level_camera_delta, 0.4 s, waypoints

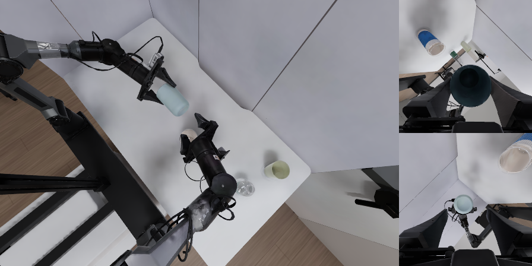R -23 546 174, -37 40 84, -51 66 -55, 84. L -110 562 304, 81 32 -49, 57 -66 50, 70. Camera 832, 0 96 27, 100 0 0

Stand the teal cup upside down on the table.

R460515577507500509501 L500500500500500500460
